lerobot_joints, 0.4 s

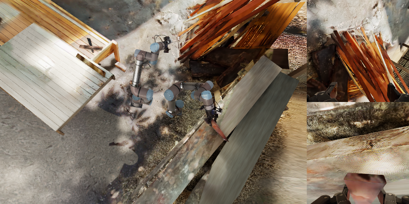R joints -216 -75 -52 -97 82 7, -364 -487 447, -54 -49 -68, 68 -73 -2, 52. L joints -96 -77 -50 -90 68 73, 369 6 497, 70 -46 -55, 68 21 70, 87. Camera -804 84 1822, 37 -1 -93, 16 -98 8
{"right_j1.pos": -216.4, "right_j2.pos": -74.9, "right_j3.pos": -51.7, "right_j4.pos": -97.4, "right_j5.pos": 82.1, "right_j6.pos": 7.2, "right_grip.pos": 60, "left_j1.pos": -96.2, "left_j2.pos": -77.1, "left_j3.pos": -49.5, "left_j4.pos": -89.7, "left_j5.pos": 68.2, "left_j6.pos": 73.2, "left_grip.pos": 99}

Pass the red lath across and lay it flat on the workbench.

{"right_j1.pos": -216.4, "right_j2.pos": -72.5, "right_j3.pos": -57.4, "right_j4.pos": -94.1, "right_j5.pos": 82.2, "right_j6.pos": 7.2, "right_grip.pos": 14, "left_j1.pos": -96.2, "left_j2.pos": -77.1, "left_j3.pos": -49.5, "left_j4.pos": -89.7, "left_j5.pos": 68.2, "left_j6.pos": 73.2, "left_grip.pos": 100}
